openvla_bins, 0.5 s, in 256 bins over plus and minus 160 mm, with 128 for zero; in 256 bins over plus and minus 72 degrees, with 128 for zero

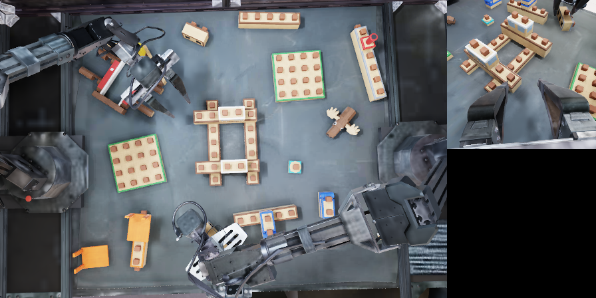R -9 239 813, 0 7 100, -75 66 -5, 53. L -105 -99 765, 61 66 44, -71 70 -7, 43. Camera 856, -1 -7 -100

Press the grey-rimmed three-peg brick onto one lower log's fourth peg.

142 129 102 128 128 120 228 136 185 125 136 72 129 198
